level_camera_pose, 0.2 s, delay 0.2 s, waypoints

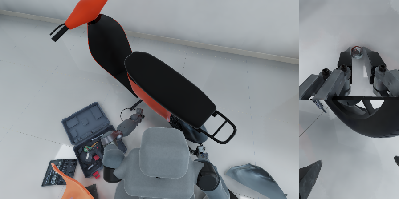R 404 1419 376, -14 59 80, 98 -1 18, 101. L -81 1504 715, 13 84 53, 97 0 -24, 16. Camera 1515, 0 86 52, 100 0 0
R601855344486559580598499518101 L480876429513584553597500476016

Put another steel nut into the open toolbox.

L476866424513584553597500476000
